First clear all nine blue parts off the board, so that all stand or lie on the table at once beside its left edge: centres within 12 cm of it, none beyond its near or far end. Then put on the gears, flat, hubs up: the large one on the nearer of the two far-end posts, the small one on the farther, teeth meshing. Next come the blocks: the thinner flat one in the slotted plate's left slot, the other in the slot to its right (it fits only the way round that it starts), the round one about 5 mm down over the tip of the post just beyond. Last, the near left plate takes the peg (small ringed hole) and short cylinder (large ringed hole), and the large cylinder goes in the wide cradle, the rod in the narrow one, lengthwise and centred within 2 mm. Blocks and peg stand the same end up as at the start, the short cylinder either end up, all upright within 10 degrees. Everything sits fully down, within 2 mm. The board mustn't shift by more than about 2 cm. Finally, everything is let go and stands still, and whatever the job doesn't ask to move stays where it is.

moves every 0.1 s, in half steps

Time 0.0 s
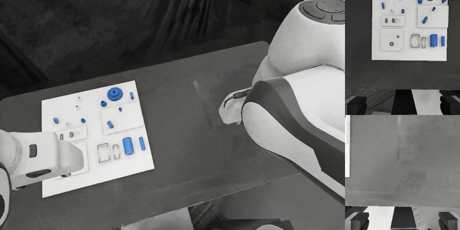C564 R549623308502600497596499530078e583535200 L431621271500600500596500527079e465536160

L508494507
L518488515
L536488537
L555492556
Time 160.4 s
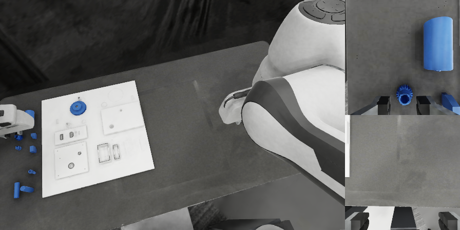C564 R549623308502600497596499530078e583535200 L353691322501600501597499525028e411568248

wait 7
L503506499
L503512499
L503514499
L503518499
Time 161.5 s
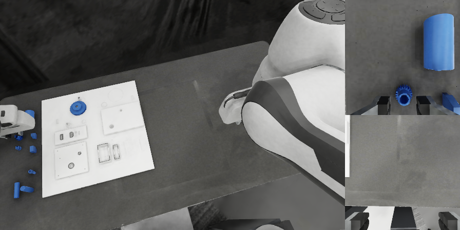C564 R549623308502600497596499530078e583535200 L353692321501600500597499525028e411569248

L500520500
L499518502
L499516502
L499514502
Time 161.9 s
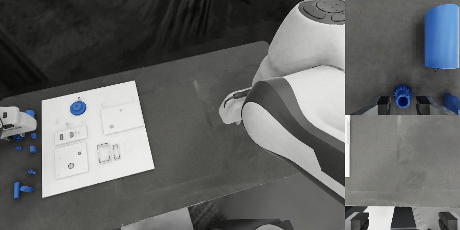C564 R549623308502600497596499530078e583535200 L354694321502600499597498525028e410570249

L499510504
L498506506
L496504505
L496504505
L496504505
L498504506
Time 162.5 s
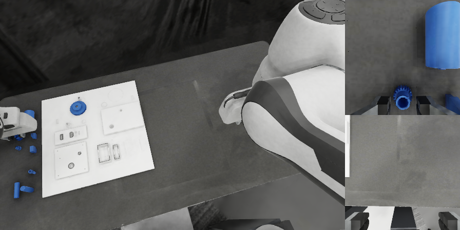C564 R549623308502600497596499530078e583535200 L354695321502600499597498525028e410570249

L499504504
L499504502
hold
hold
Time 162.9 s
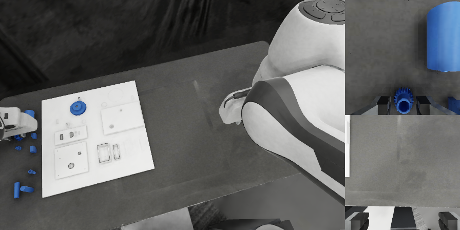C564 R549623308502600497596499530078e583535200 L354695321501600500597499525028e410571249

hold
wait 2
L502498501500498500495
L502498501500498500495
L502498501500498500493
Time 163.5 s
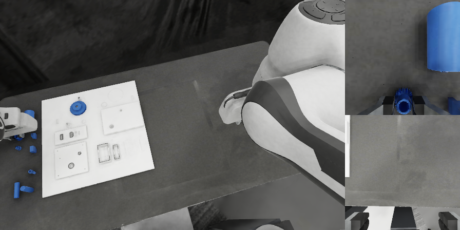C564 R549623308502600497596499530078e583535200 L354695321501600501597499525019e410571249

L500498500500500500493
L500498500500500500493
L500498500500500500494
L500498500500500500495
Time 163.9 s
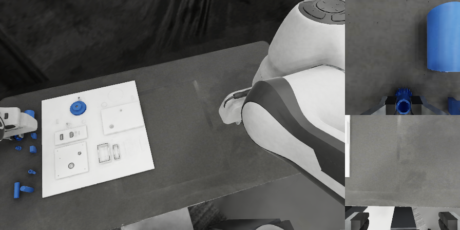C564 R549623308502600497596499530078e583535200 L354695321501600501597499525014e410571249

L500498500500500500495
L503482499500500500506
L505466497
L516438508
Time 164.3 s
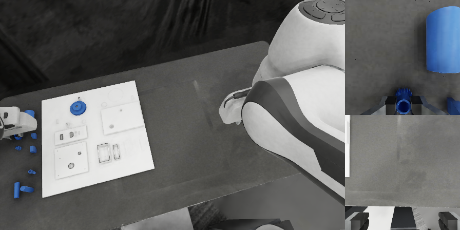C564 R549623308502600497596499530078e583535200 L353694322501600501597499525014e411570249

L530416516
L554418527
L573428533
L582444534495498496500
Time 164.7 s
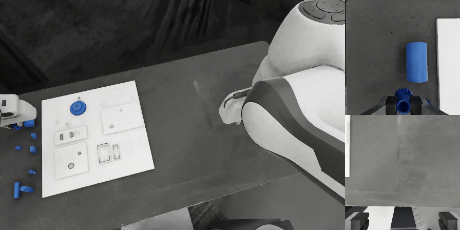C564 R549623308502600497596499530078e583535200 L358683329500600503597499524014e415565248

L586464533494498498500
L584478532492498497500
L580484531492496497500
L580490533492496497500
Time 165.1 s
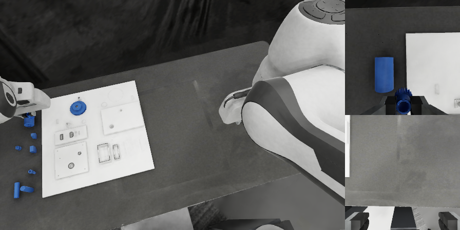C564 R549623308502600497596499530078e583535200 L371680337500600504597499524014e420564250

L578490539492498497500
L575490542494498498500
L573492547494498500500
L572494549494498500500
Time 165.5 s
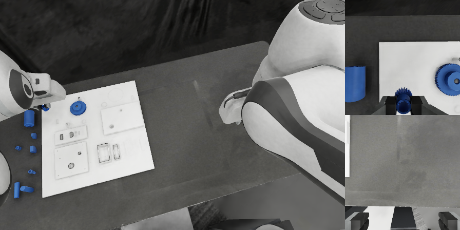C564 R549623308502600497596499530078e583535200 L383679345501600504597498525014e425564253

L568498550492498499500
L567504552492498499500
L566508556493498502500
L561510552493498502500
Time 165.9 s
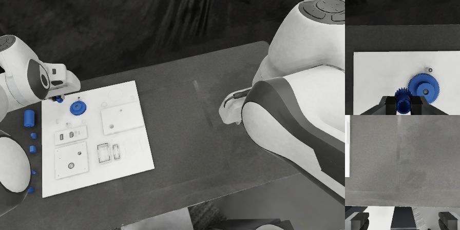C564 R549623308502600497596499530078e583535200 L395678353502600503597497525014e429566256

L554518547493498502500
L543522542493498502500
L533524534493498502500
L521520526493498502500
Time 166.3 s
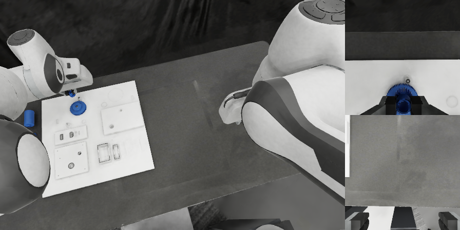C564 R549623308502600497596499530078e583535200 L403680359502600503597497525014e432569260

L509524516492500504500
L501526509492500504500
L499528504492500504500
L497528503493498502500
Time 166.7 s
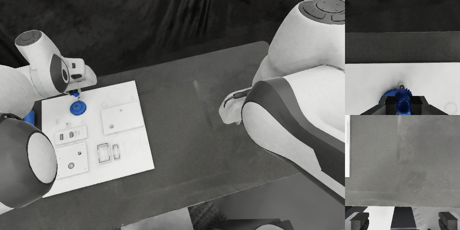C564 R549623308502600497596499530078e583535200 L405683361502600503597497525014e433572261

L497526503495498503500
L497524503495498503500
L497522503495500503500
L497520503
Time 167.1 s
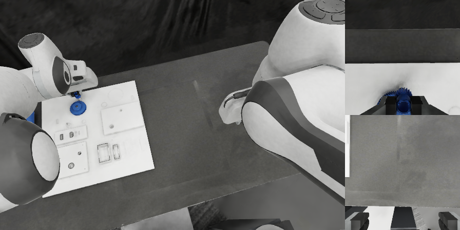C564 R549623308502600497596499530078e583535200 L405686361503600502597497525014e432574262

L495514503
L495510503
L495506503
L495504503
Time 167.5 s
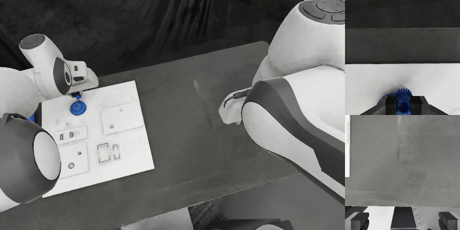C564 R549623308502600497596499530078e583535200 L405687361503600502597497525014e432575263

L496504501
L496504501
L498504499
hold
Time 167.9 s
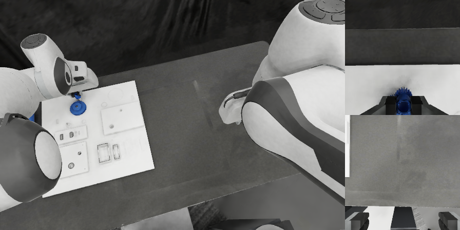C564 R549623308502600497596499530078e583535200 L404688362501600501597498525014e432576263

hold
hold
hold
hold
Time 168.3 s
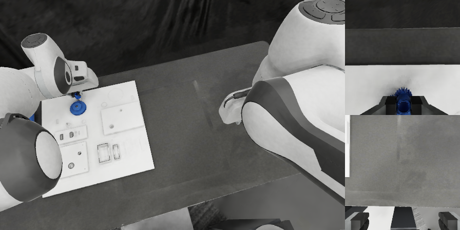C564 R549623308502600497596499530078e583535200 L404688362501600500597499525014e432576263

L501500498500490500500
L501502498500482500500
L501504498500474500500
L501504498500472500500
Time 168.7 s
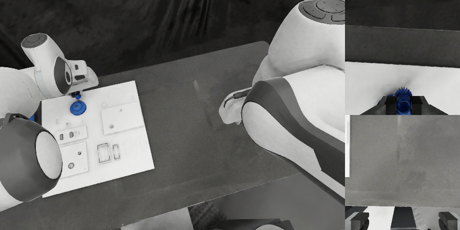C564 R549623308502600497596499530078e583535200 L404688362501600500594499533014e432576263

L501506498500480500500
L501506498500488500500
L500508500500494500500
L500508500
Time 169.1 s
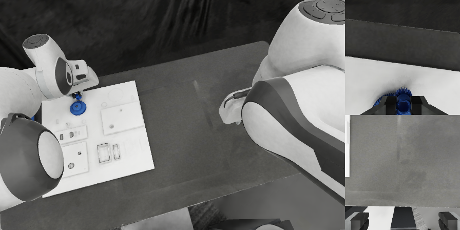C564 R549623308502600497596499530078e583535200 L405689361501600500592499539014e432576264

L497506501
L497504501
hold
hold
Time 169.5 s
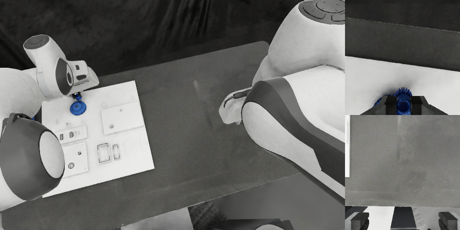C564 R549623308502600497596499530078e583535200 L404690361501600499592500539014e433577264

hold
hold
L502504501
L500508500
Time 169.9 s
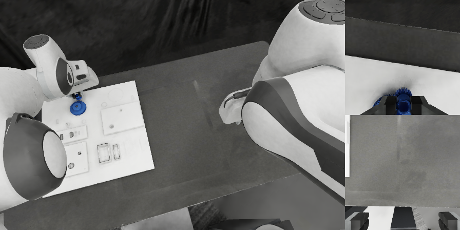C564 R549623308502600497596499530078e583535200 L404690361501600499591499540014e433577264

L500512500
L498516499
L500518500
L500520500
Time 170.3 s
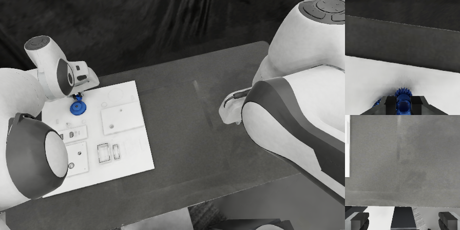C564 R549623308502600497596499530078e583535200 L404691361501600499591500540014e433578265

L500520500
L500518500
L500514500
L500510500
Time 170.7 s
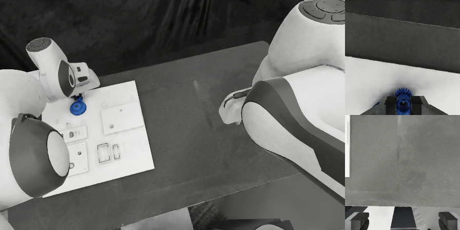C564 R549623308502600497596499530078e583535200 L404693361501600499591500540014e433579265

L500508500
L500506500
L500504500
hold
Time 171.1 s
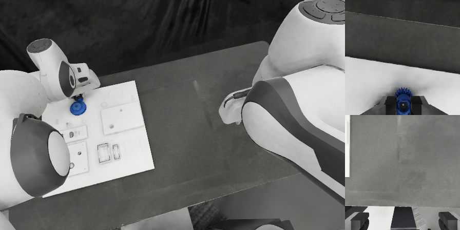C564 R549623308502600497596499530078e583535200 L404694361501600499591499541014e433580265

hold
hold
hold
L501500498502500501514
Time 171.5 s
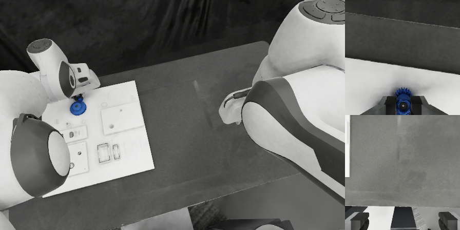C564 R549623308502600497596499530078e583535200 L404694362501600500592499540016e433580265

L501500498502500501514
L501500498502500501511
L501498496
L501498496
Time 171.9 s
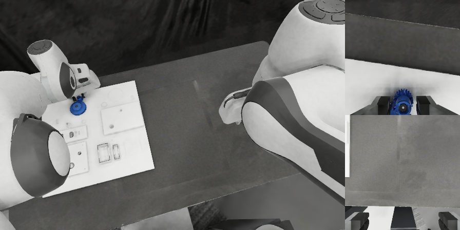C564 R549623308502600497596499530078e583535200 L404694362501600501592499540028e433579265

L501496496
L501478496
L500460494
L484440478
L469426460498504499500
L451440437496506499500
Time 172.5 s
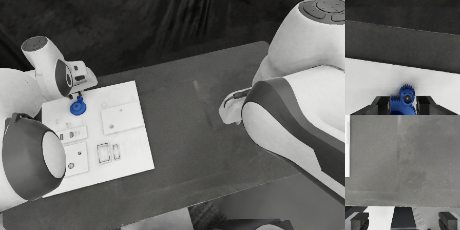C564 R549623308502600497596499530078e583535200 L402688361500600502592499539028e433575263

L438456420497506497500
L433476410497506497500
L454488430497506497500
L457492433499506497500
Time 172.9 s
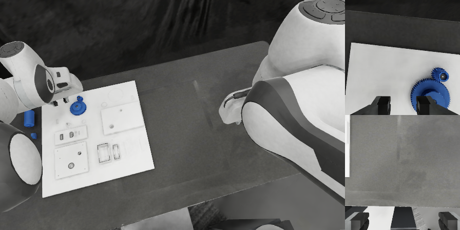C564 R549623308502600497596499530078e583535200 L392685350500600501593499536028e429569258

L459492434501508498500
L452490429501510498500
L465490442501508498500
L459488440501506498500
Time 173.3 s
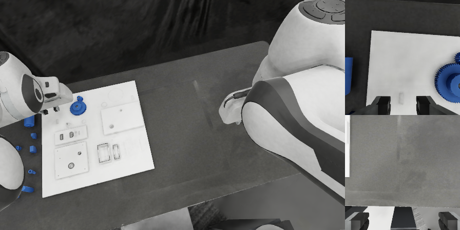C564 R549623308502600497596499530078e583535200 L384685342500600500594499533028e426566255

L458488437501508498500
L451488431501508498500
L446492427501508498495
L451494433501508498495
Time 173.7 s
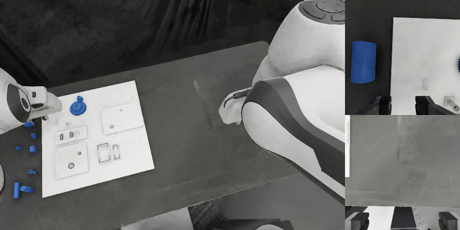C564 R549623308502600497596499530078e583535200 L376685333500600500596499529022e422563251

L458494442501508498500
L476494458
L485498470
L491502476
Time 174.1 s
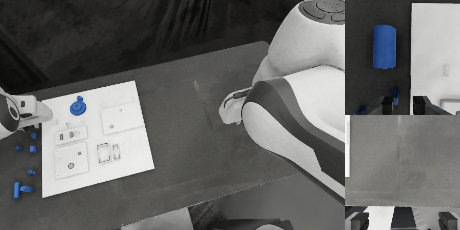C564 R549623308502600497596499530078e583535200 L370686326501600500596499527020e420562248

L492504480
L491504482
L491504484
L493502489
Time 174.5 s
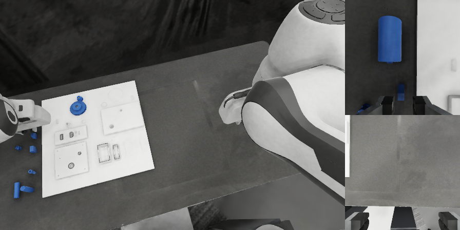C564 R549623308502600497596499530078e583535200 L369687323501600500596499527020e419562248

L496506492503502499500
L499510497
L501512498
L502512501
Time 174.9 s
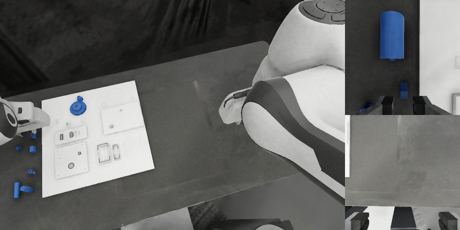C564 R549623308502600497596499530078e583535200 L368688322500600501596500526020e418562248

L501510503
L501508504
L501506504
L501506504
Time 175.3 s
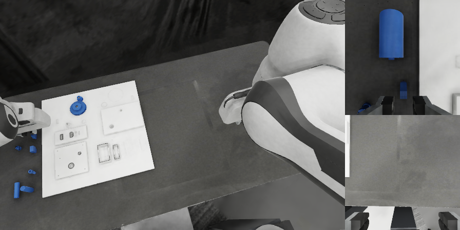C564 R549623308502600497596499530078e583535200 L369689322501600501597499526020e418562248

L499504504
L499504504
L497502503
L497500503
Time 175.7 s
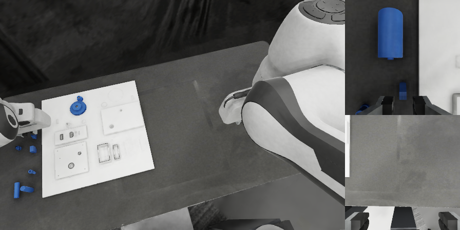C564 R549623308502600497596499530078e583535200 L369689322501600501597498526020e417562247

L499500504
L499500504
L499500504
L497500503
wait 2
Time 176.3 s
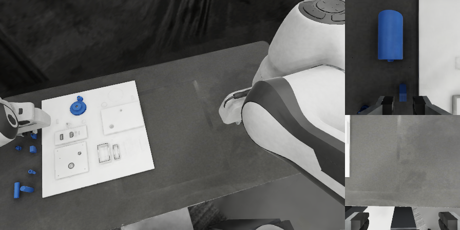C564 R549623308502600497596499530078e583535200 L369689323501600502597498526020e417562247

hold
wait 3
L500508500
L498514499
L497518501497498501500
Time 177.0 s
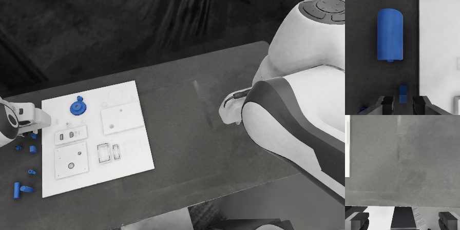C564 R549623308502600497596499530078e583535200 L369690323501600501597498526020e417563248

L497520501
L497520501
L497520501
L500516500
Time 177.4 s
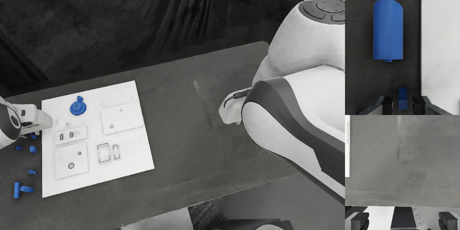C564 R549623308502600497596499530078e583535200 L369693322502600500597498526020e416565249

L500514500
L500510500
L497506501
hold
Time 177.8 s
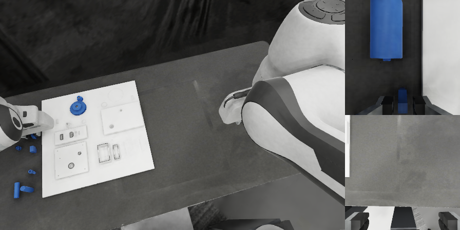C564 R549623308502600497596499530078e583535200 L369695322502600500597498526020e416566249

hold
hold
hold
L500500500501498503495
L500500500499498502495
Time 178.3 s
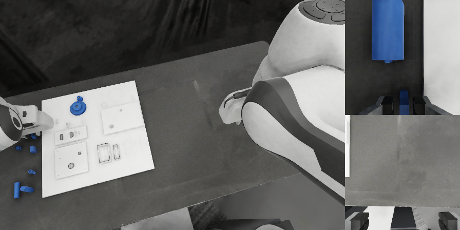C564 R549623308502600497596499530078e583535200 L368695323502600501597498526015e416566250

L503500499499498502495
L503500499499498502495
L503500499500498500494
L503500499500500500495
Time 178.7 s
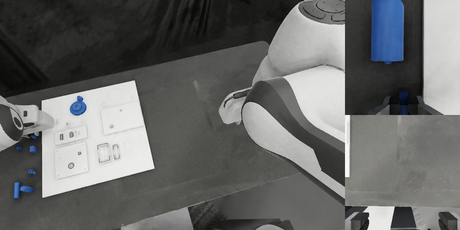C564 R549623308502600497596499530078e583535200 L368695323501600501596499527008e416566250

L501500496500500500495
L501500496500500500495
L502484494500500500505
L504468493
L528448492
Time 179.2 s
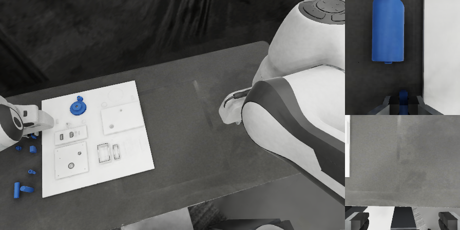C564 R549623308502600497596499530078e583535200 L368694323500600501596499527008e417565250

L549430491
L580436487
L601448483
L602462479
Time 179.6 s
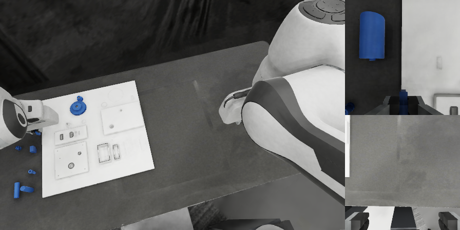C564 R549623308502600497596499530078e583535200 L377688324500600501596500527008e422560248

L594476477497502497500
L580482476
L566486478
L553486480
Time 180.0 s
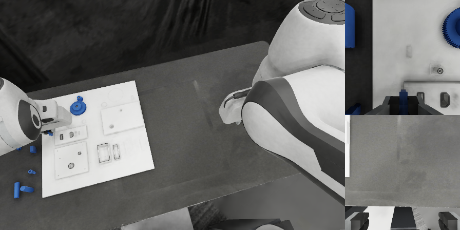C564 R549623308502600497596499530078e583535200 L388687323501600500597499526008e426556247

L542492482
L535496484
L530498487
L527500488
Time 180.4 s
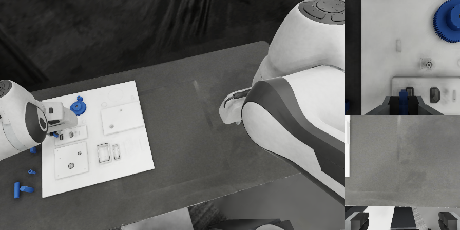C564 R549623308502600497596499530078e583535200 L393688322501600500596499526008e428555247

L522498491
L515500492
L511504493
L508508494
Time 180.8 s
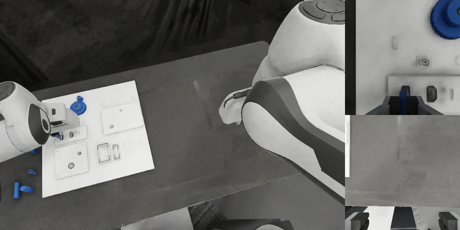C564 R549623308502600497596499530078e583535200 L394689321501600500596499526008e428556247

L508506494
L508506496
L508504496
L507502498
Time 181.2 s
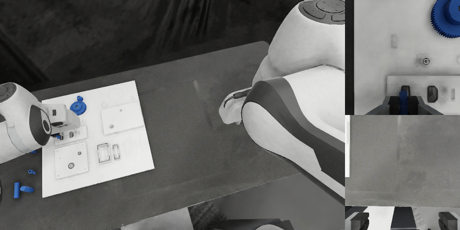C564 R549623308502600497596499530078e583535200 L394690321501600500596499526008e428556248

L507500498
L507500498
L507500498
L505498497
hold
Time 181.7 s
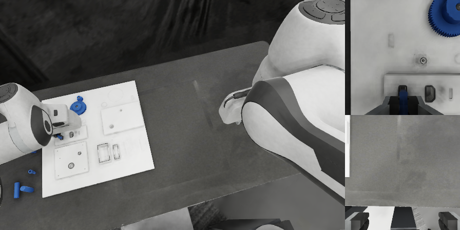C564 R549623308502600497596499530078e583535200 L395690321501600500597499526008e428556248

L499498497
L497496497
L497496497
L499496497
